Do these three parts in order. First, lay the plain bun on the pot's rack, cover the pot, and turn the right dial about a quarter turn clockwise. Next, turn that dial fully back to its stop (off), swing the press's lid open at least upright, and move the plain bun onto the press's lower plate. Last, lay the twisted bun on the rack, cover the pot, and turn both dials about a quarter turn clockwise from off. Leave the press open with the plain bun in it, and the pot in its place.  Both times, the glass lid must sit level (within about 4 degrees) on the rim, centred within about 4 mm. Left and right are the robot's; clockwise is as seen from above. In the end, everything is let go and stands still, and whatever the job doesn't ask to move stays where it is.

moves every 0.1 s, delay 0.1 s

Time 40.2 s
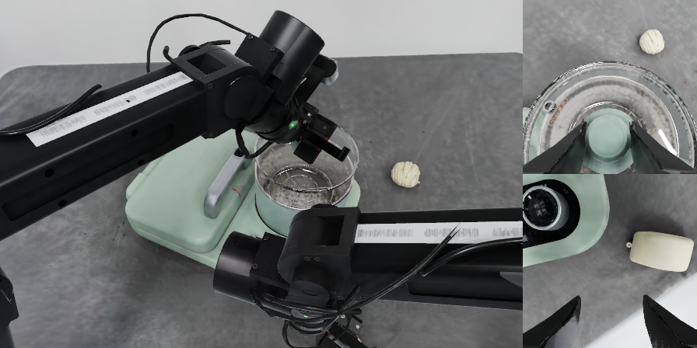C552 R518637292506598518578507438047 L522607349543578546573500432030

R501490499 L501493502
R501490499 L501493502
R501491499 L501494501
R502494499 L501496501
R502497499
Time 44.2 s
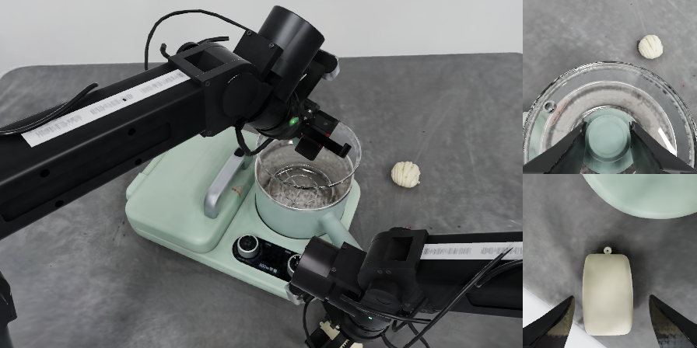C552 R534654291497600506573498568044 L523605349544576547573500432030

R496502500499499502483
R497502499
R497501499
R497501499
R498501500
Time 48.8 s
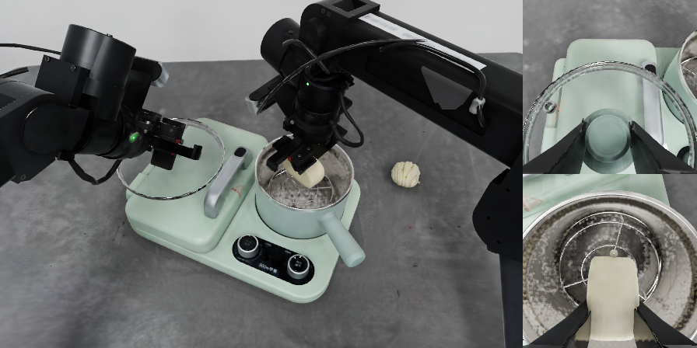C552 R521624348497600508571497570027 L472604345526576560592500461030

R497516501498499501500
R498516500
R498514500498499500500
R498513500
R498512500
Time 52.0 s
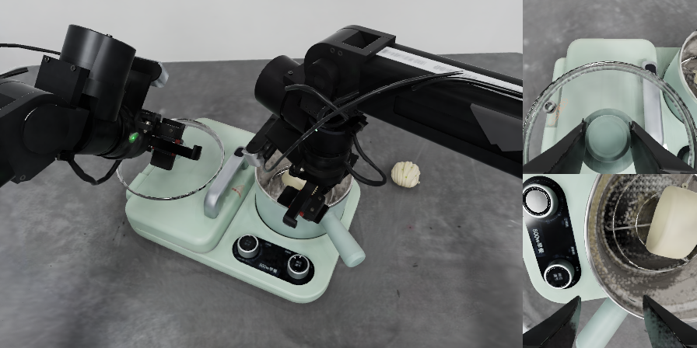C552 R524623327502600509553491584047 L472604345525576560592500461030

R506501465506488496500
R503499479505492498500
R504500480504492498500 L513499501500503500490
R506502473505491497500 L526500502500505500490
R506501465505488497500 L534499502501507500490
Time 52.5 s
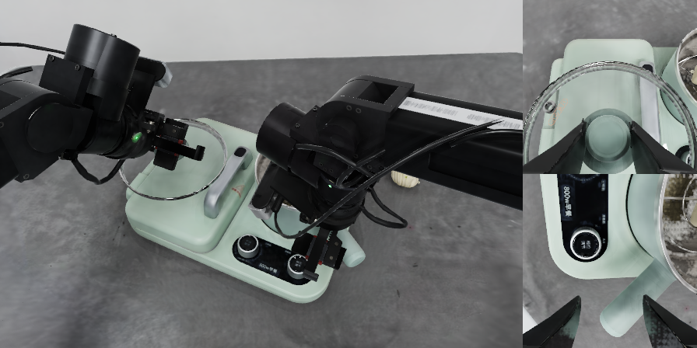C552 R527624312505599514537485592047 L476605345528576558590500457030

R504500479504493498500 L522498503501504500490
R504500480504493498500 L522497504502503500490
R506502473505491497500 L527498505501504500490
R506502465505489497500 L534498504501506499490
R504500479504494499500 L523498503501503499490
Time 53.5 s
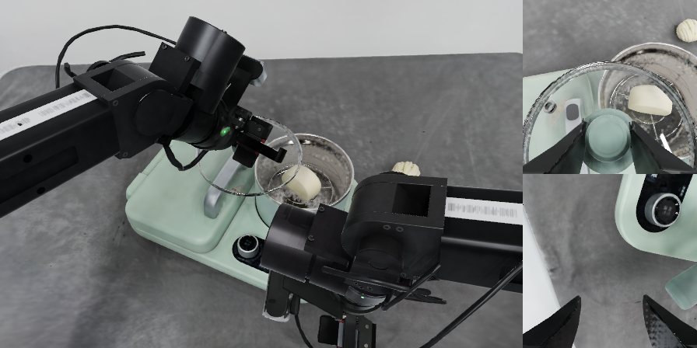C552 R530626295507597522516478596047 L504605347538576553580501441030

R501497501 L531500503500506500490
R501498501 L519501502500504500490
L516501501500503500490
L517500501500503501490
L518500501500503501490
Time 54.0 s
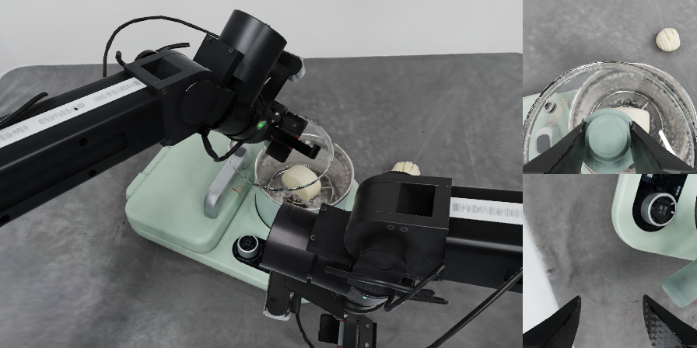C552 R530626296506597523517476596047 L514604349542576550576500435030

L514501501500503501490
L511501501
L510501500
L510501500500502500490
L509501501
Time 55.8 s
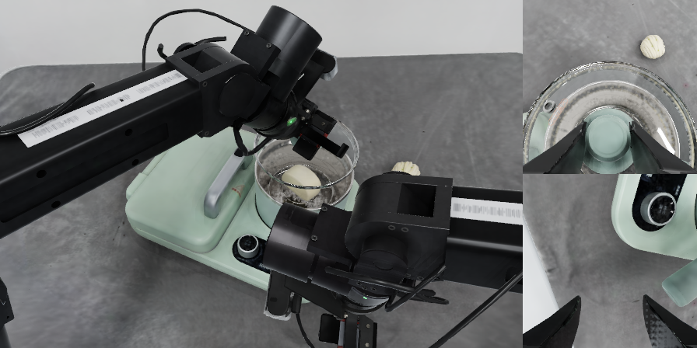C552 R530626296506597523517476596047 L522606349544576548573501431030

L499514499
L500508501
L501505502
L500508501
L500507501
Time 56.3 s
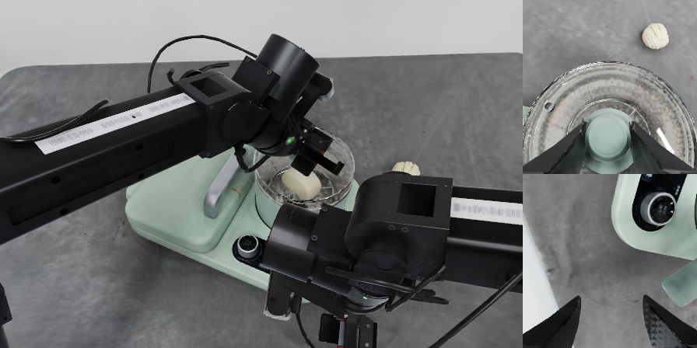C552 R530626296506597523517476596047 L522614349543577547573501431030

L500502501
L500502501
L500504501
L500504501
L499506501
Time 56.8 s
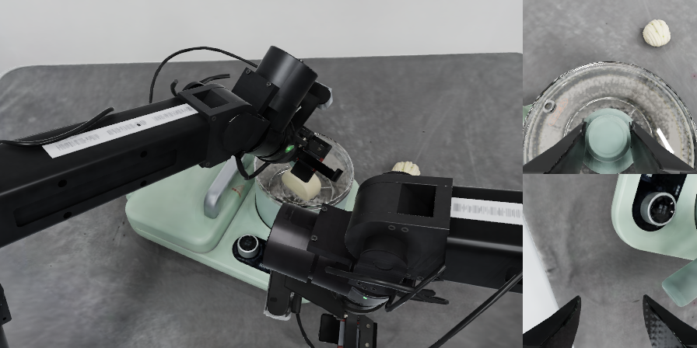C552 R530626296506597523517476596047 L522616349544576547573501431030

L499504501
L498503500500500500517
L497503500500499501518
L497503499500499501512
L496505498
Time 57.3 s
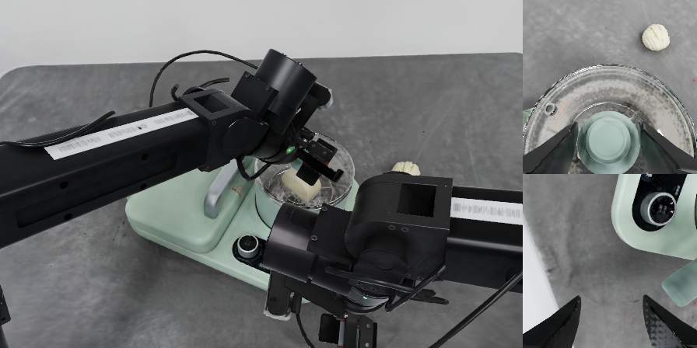C552 R530626296506597523517476596047 L523616349546574549572501431046

L496505498
L497504499
L498503499
L498502499
hold
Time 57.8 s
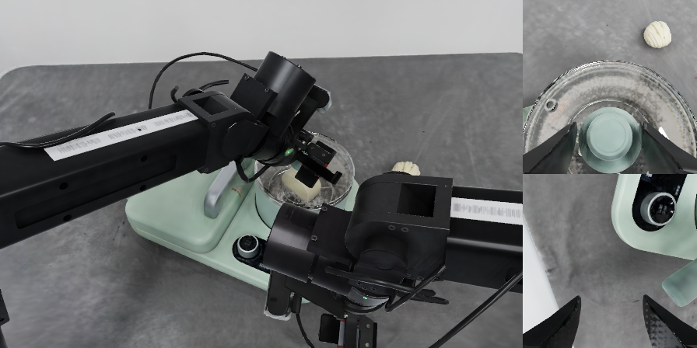C552 R530626296506597523517476596047 L522617349544575549573501431046

hold
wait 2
L493487496500500500495
L486475492500499499495
L488478494
L481491502502496497500
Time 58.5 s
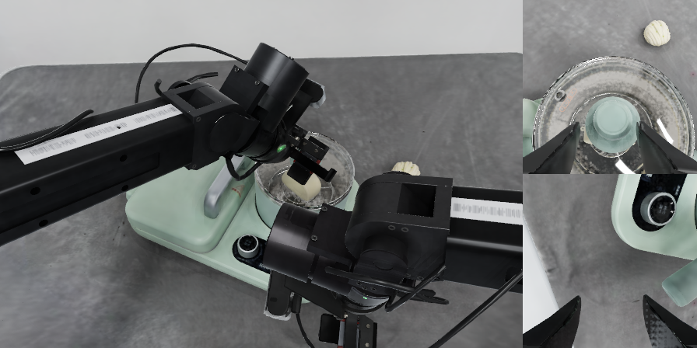C552 R530626296506597523517476596047 L518610347545575550573501432042

L470501508503493496500
L469500511504493494500
R493504510 L470497514505492492500
R486509520 L470499513505492492500
R482511525 L471500513505493493500
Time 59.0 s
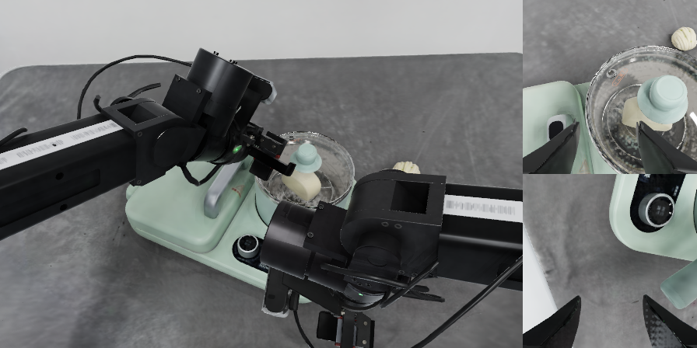C552 R528628299508597523518476595047 L502612350542569559581500442042

R481511525 L471499514505493492500
R480511526 L470499514505493492500
R481511525 L471499513505493492500
R485513520 L473499512505493493500
R489513514 L476498511505494493500
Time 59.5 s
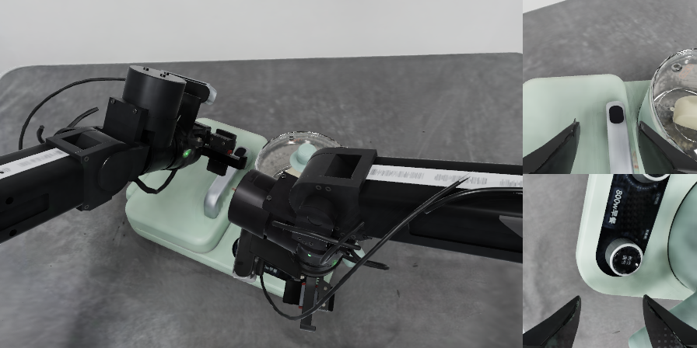C552 R521633310508597524518475595047 L486614355540561569588495453042

R491512510 L479498510504495494500
R492510509 L484497508504496495500
R494508507 L488497506503497496500
R496509505 L495497504502499497500
R497510503 L500497502
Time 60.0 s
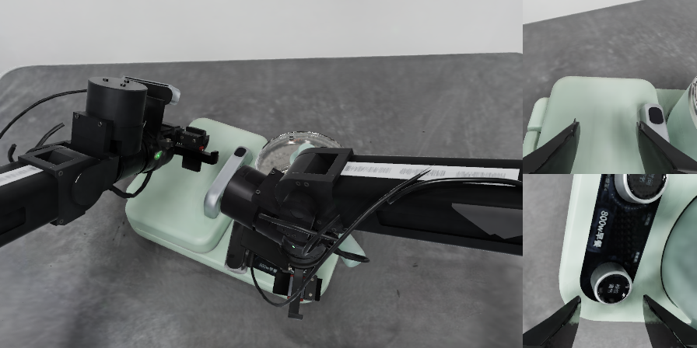C552 R519638314507597524518475595047 L478614358537556574591493460042

R498510502 L502497501
R498510502 L502498501
R498510502 L502498501
R499510501 L501498501
R499508501
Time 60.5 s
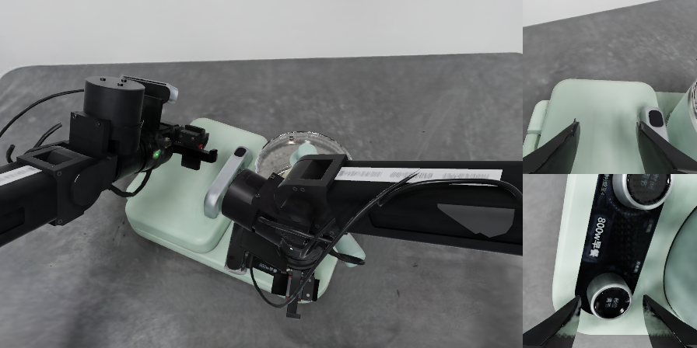C552 R519642315507597524518475595047 L478614358538555574591492459042

R498506501499499500478
R498504500499499500478
R499502500499499500488
R499502501500500500491
R499502501500500500491
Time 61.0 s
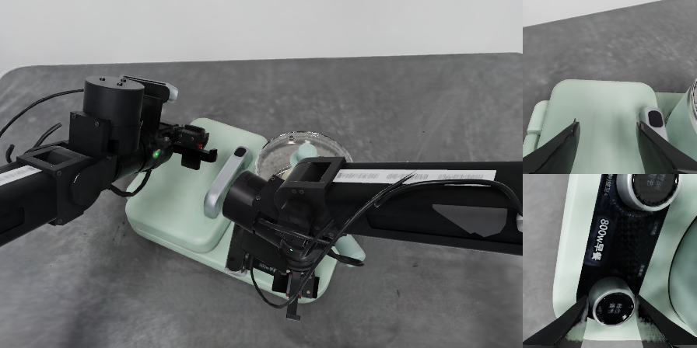C552 R518642315507597523518476595036 L478614358538555574591492459042

R499502501500499500491
R499502501
R499502501
R499502501
R499502501
R499502501
R499502501
R499502501
R499502501
R499502501500512503490
R499502501501524506490
R499502501503542511490
R499502501504555514490
R499502501504561515490
R499502501504563515490
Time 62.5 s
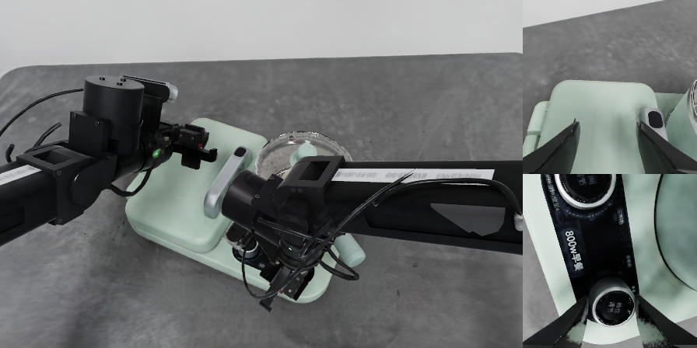C552 R518643315507597523572480566035 L478614358538555574591492459042

R500502501504563515490
R500502501504563515490
R500501501503555514490
R500502501503547512490
R500502501502529507514
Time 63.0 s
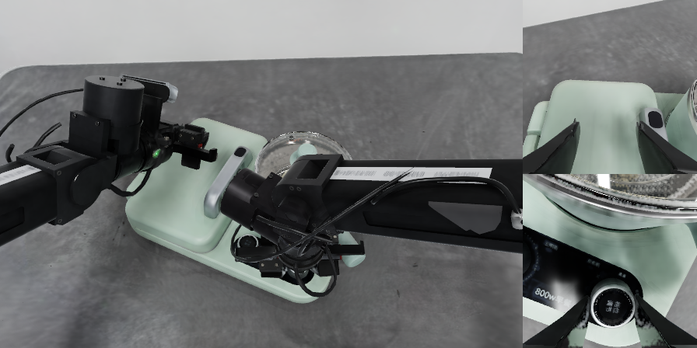C552 R518643314507597523599497485033 L478614358538555574591492459042

R500501501501513503514
R501500501500504501509
R502500500
R502500499
R502500499
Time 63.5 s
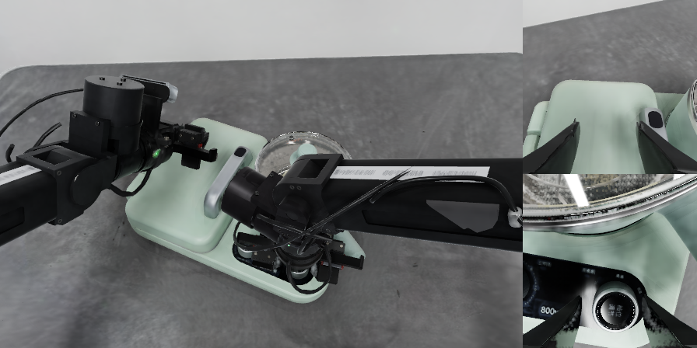C552 R517643315506597523597500474045 L478614358538555574591492459042

R502500499
R502499499
hold
hold
R500499500500500499480
R500500500500500499480
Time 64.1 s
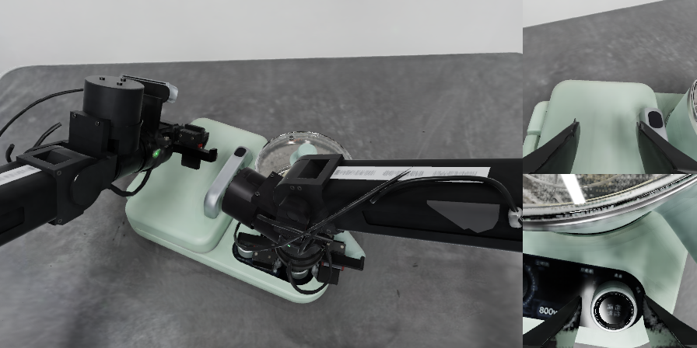C552 R518643315506597522596500474037 L478614358538555574591492459042

R500499501501500500489
R500500501501500500493
R500500501500500500493
R501500501500500500493
R500500500500486496490
R500500500499471493490
R501500501498454488490
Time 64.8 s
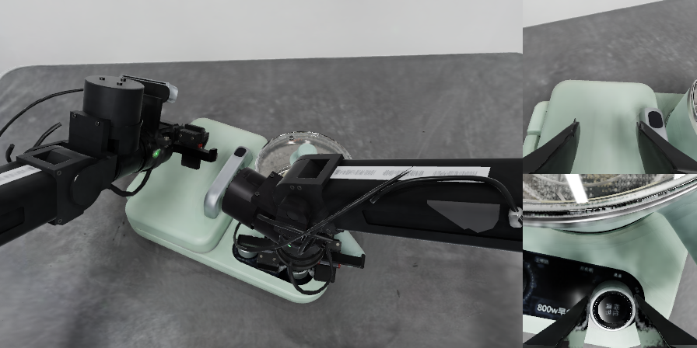C552 R518643315506597522599497487033 L478614358538555574591492459042

R500500501497442485490
R500500501497436484490
R500500501497435484490
R501500501497434484490
R501500501497434483490
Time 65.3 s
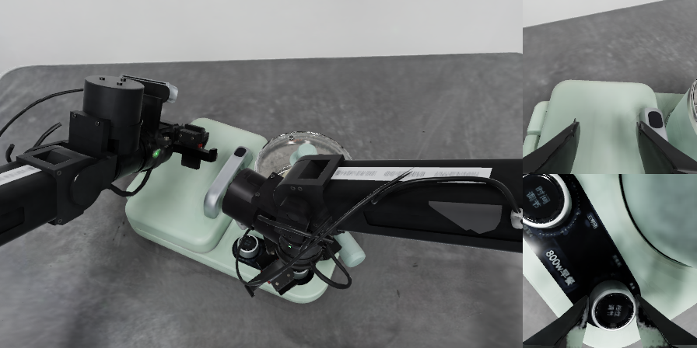C552 R518643315505597522568480571035 L478614358538555574591492459042

R501501501498443485490
R501501501499451487490
R501501501499464490490
R501501501500474493490
R502501501500482495514
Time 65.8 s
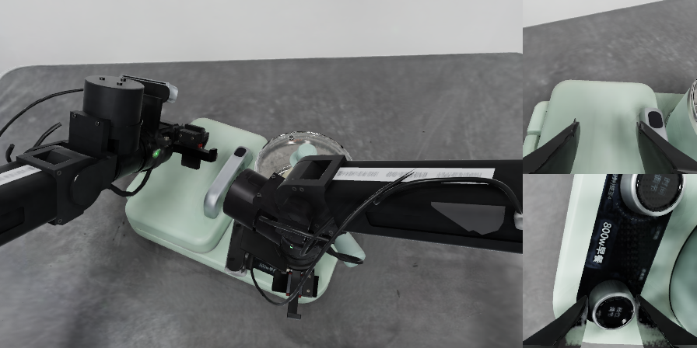C552 R518643315505598521509478597036 L478614358538555574591492459042

R502501501501489496511
R500501500500495498507
R499501498
R498501498
R497501498
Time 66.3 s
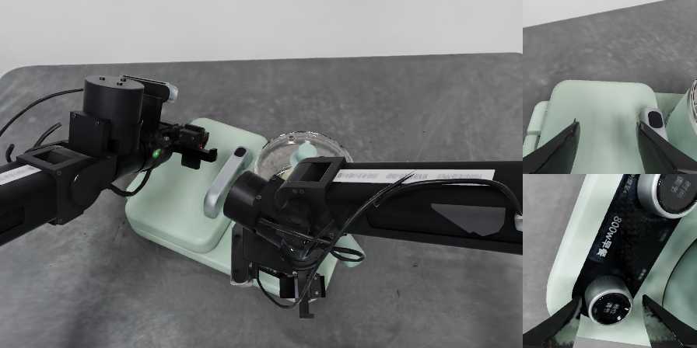C552 R519643316508597524499476597046 L478614358538555574591492459042

R498501498
R498501499
R498501499
R498501499
hold
hold
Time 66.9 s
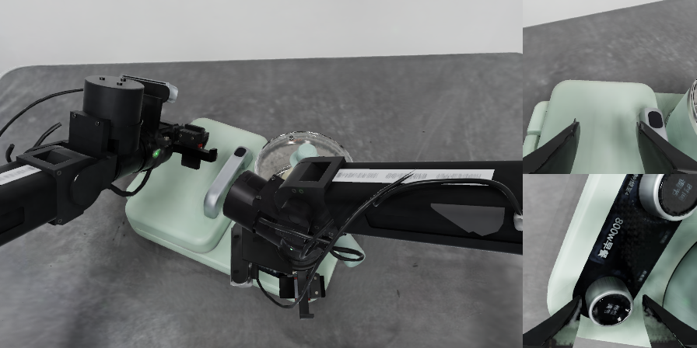C552 R519643316507597523498477597046 L478614358538555574591492459042

hold
R499486497500502501505
R500471494500503501505
R502470495500503501500
R509468499500510502500
R514466502499516503500
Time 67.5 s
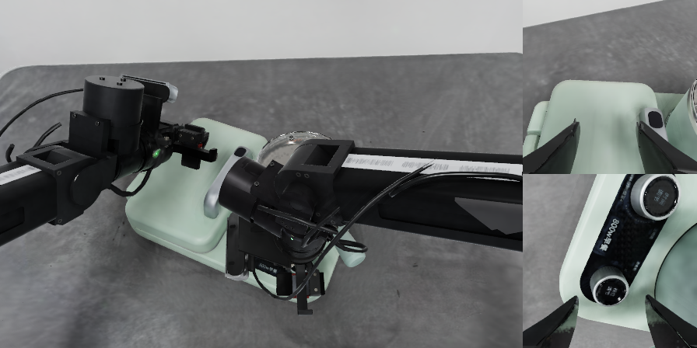C552 R518633314505598521503479598050 L478614358538555574591492459042

R513474503500513502500
R512480503500512501500 L506505487
R512482503500512502500 L512510474
R513478505500514503500 L516512467
R510484503501510502500 L509507480
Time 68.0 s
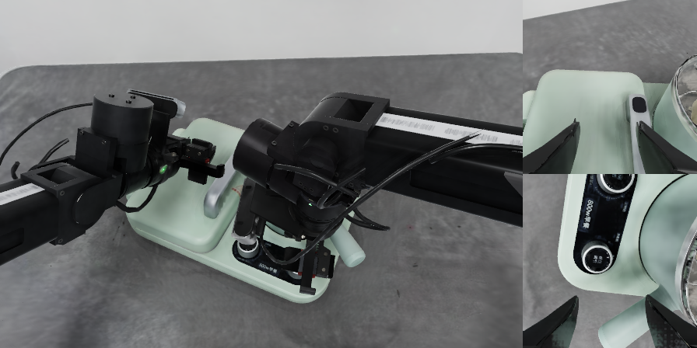C552 R522623316504598518524481595050 L483617350540555573590491458042

R514485504501512502500 L508512485
R519482506500515503500 L511520484
R517483507500514503500 L511519485
R520486508500516503500 L507522498
R526488510500519504500 L506528507
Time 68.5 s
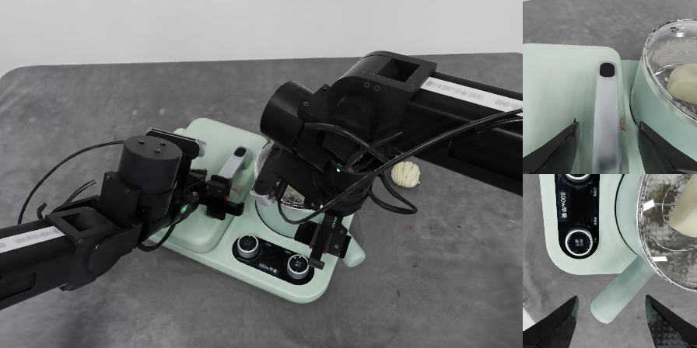C552 R528617318502599516543485589050 L488625344539555574590491458042

R533488513500521505500 L504520506
R534491513500521505500 L501504503
R535497513499521504500 L500497501
R536498513499521504500
R534498512500519504500
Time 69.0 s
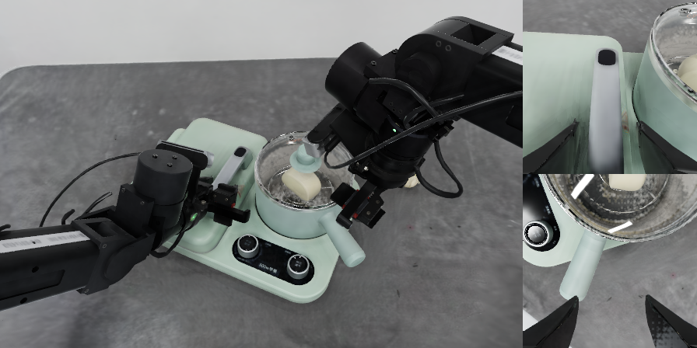C552 R543614325499599513572492569050 L489630346539555574591491458042

R528498511500516504500
R523498509501513503500
R514498505501508502500
R512497504501507501500
R512498505501507501500
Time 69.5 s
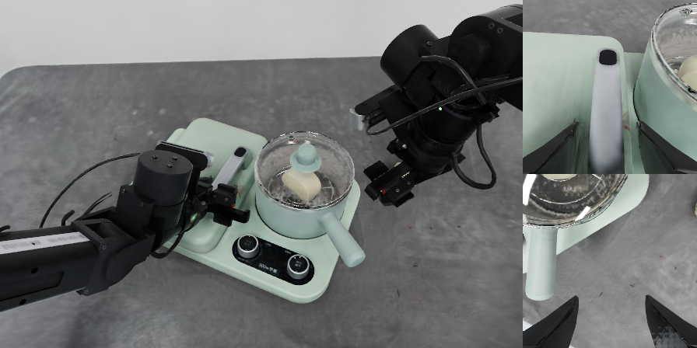C552 R552614329496599512583497555050 L489630345539555574591492459042

R513498505501507501500
R511498504501506501500
R510498503501505500500
R510498503501505500500
R510498503501505500500
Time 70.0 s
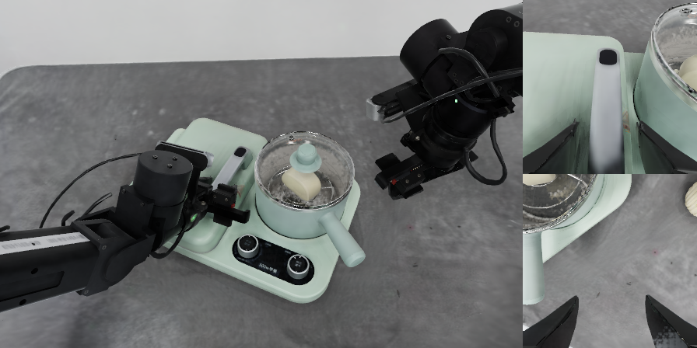C552 R556614330494599512588499548050 L489630345539555574591492459042

R510498504501505500500
R507498502501504500500 L500500500500501500477
R504498501 L500500500500501500477
R503498501 L500500500500501500487
R503498501
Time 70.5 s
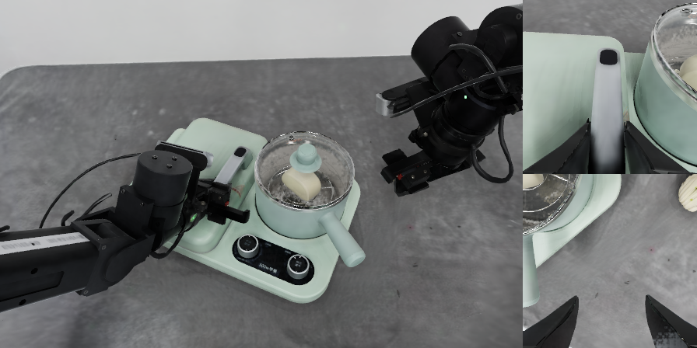C552 R557614331493599512590501545050 L489630345538555574591492459023

R503498501
R503498501
R503498501 L500500500500500500506
R502499500
hold
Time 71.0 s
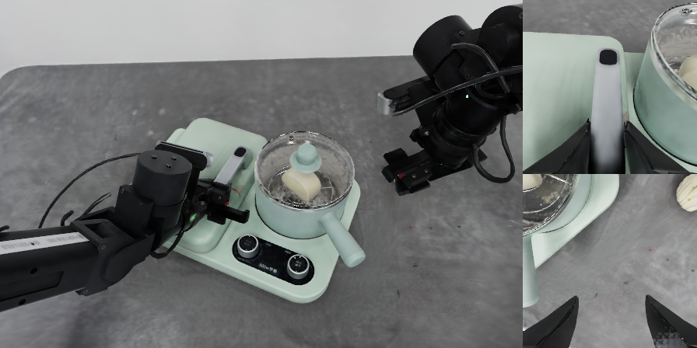C552 R558614331494599512590500544050 L489630345539555574591492459023

hold
L498492502499500496500
L495484503497500493500
L490473505494500488500
L486466507492500485500
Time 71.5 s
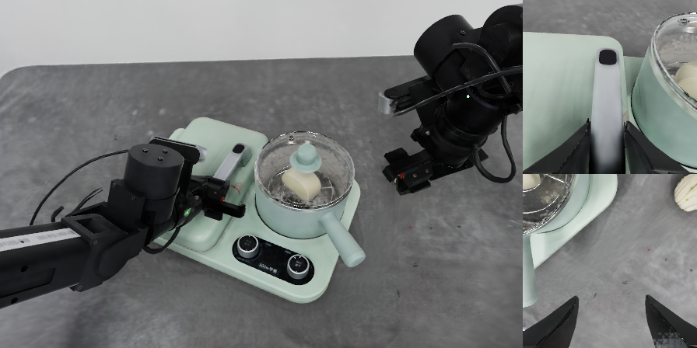C552 R558614331494599513590500544050 L487626346544554571589482458023

L481464509492499483500
L478465511492499483500
L474468513493499484500
L472470514493498484500
L469473516493498484500
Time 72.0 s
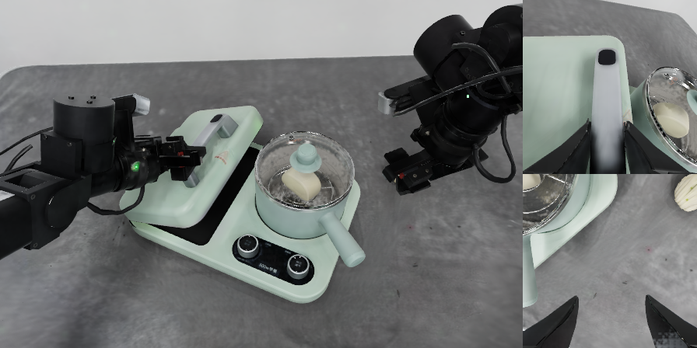C552 R558614331494599513590500544050 L478611350561548563578450463023

L466476517493498485500
L477486512496498491500
L476489513496497491500
L470488516494498488500
L475491514496498492500
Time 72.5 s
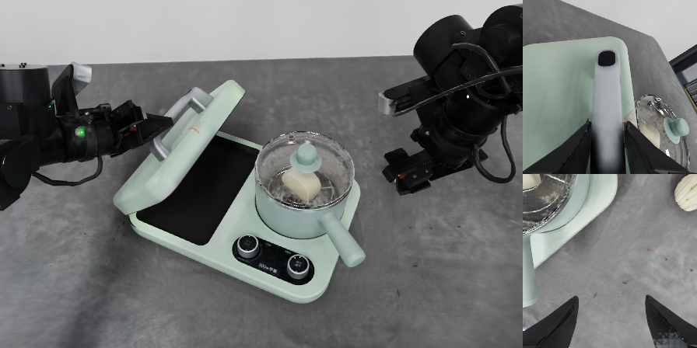C552 R558614331494599513590500544050 L466603355571539558564429469023

L473495515496497492500
L468496518494497489500
L473497515496497492500
L472501516496497493500
L468503518494497490500
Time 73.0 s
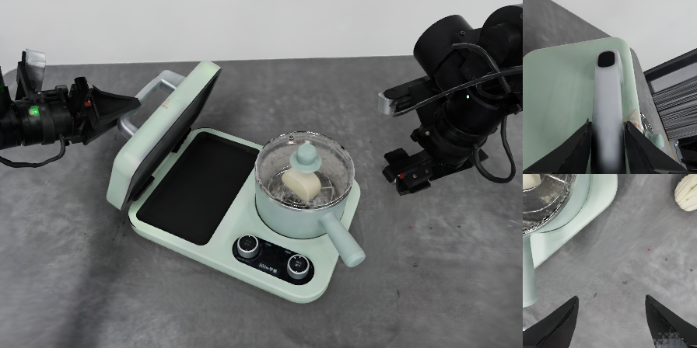C552 R558614331494599513590500544050 L456600360577531555550417476023

L473503515496497493500
L476507514496496495500
L477509513496497494500
L477509513496497493500
L480509512496497495500
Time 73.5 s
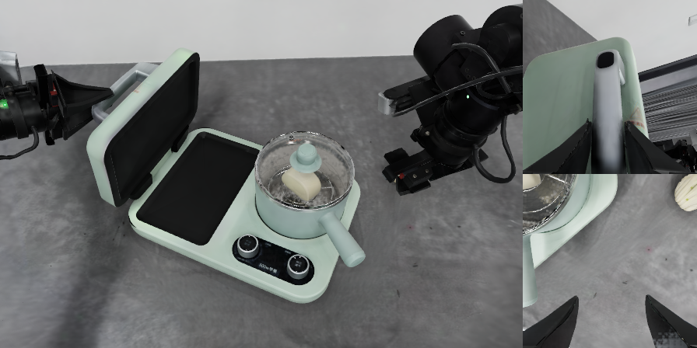C552 R558614331494599513590500544050 L445601365581521554536409481023

L484510510496497496500
L487510508496497497500
L490509507497498498500
L491510507497498498500
L491510506497498498500
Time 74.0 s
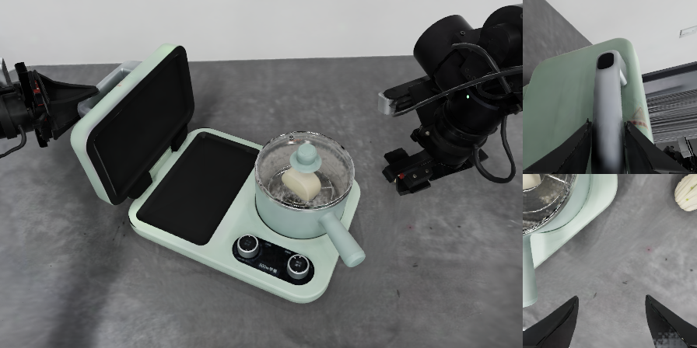C552 R558614331494599513590500544050 L440602367582517554529405485023

L491510506497498498500
L493509506497498499500
L495508504498499500523
L497507502498499500523
L500504501499500500514
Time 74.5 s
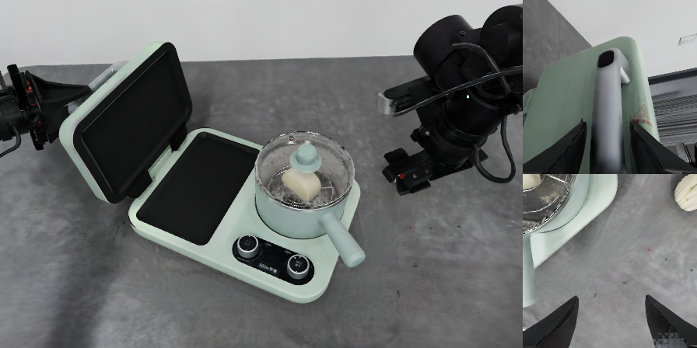C552 R558614331494599513590500544050 L437604369581517556527405488044

L500502501
L500502501
L500502501
hold
hold
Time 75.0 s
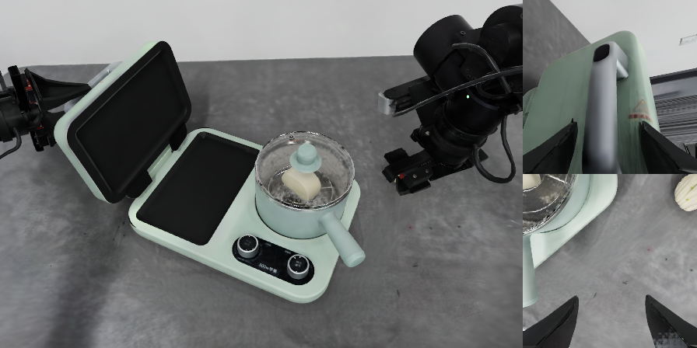C552 R558614331494599513590500544050 L437605369582517555527405489046

hold
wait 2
L487495503
L473490506500500501500
L472490503
L485488497503504507500
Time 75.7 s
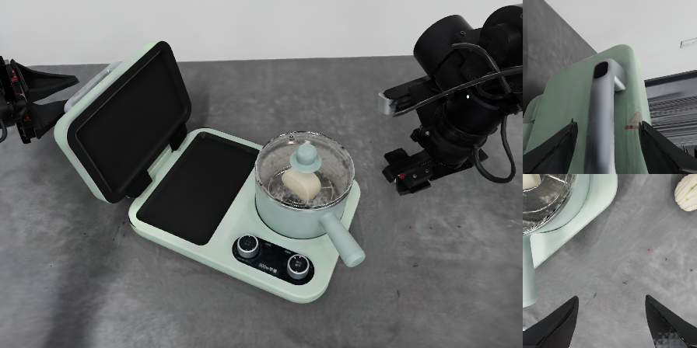C552 R558614331494599513590500544050 L429602371580518557530405489046

L495482493506508513500
L501480489508508516500
L504484487507507517500
L516485487507508518500
L526484486507508517500
